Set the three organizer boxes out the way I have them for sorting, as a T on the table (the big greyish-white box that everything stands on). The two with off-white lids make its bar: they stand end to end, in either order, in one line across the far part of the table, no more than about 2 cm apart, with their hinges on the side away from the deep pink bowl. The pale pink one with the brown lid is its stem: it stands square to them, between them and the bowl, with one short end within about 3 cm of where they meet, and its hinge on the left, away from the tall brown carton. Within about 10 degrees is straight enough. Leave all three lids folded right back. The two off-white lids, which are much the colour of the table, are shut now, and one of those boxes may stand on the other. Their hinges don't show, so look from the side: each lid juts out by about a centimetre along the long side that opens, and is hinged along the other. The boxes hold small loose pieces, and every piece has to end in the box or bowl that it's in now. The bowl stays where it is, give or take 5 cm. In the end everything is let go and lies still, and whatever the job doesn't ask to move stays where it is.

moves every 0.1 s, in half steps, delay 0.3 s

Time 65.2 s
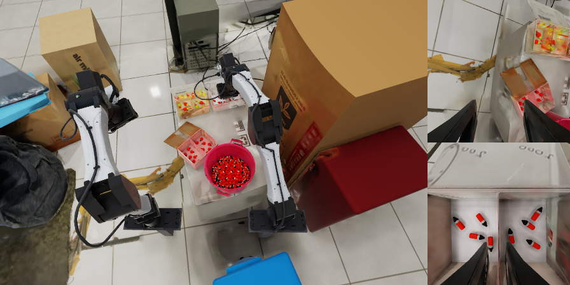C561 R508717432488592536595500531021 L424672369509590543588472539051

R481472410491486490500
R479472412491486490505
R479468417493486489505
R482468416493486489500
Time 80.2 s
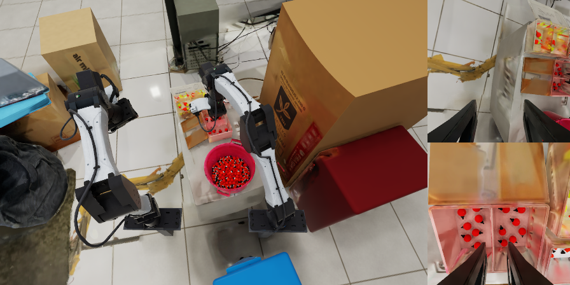C561 R496712394491600498472499596026 L424672369509590543588472539051

R567414481550500510514
R560440483541498506508
R542464493530498503500
R545460489528500503514
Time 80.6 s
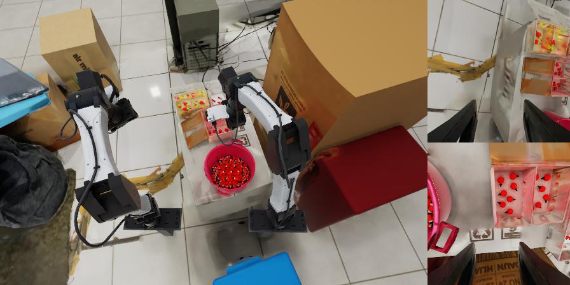C561 R512697380488599513474485595052 L424672369509590543588472539051

R549454483530500505514
R560448470532500504508
R550450477530500503500
R539456482528500503500
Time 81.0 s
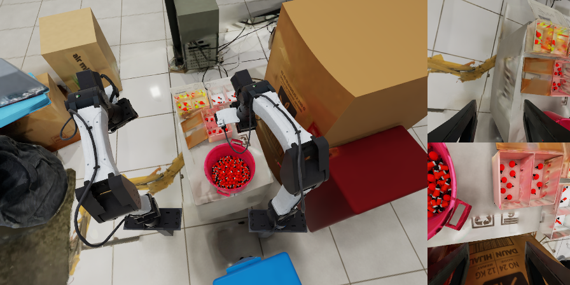C561 R520692376486596524474474593065 L424672369509590543588472539051

R532470488521500501500
R534476487519500501500
R530474490519500501500
R524476490517500502500
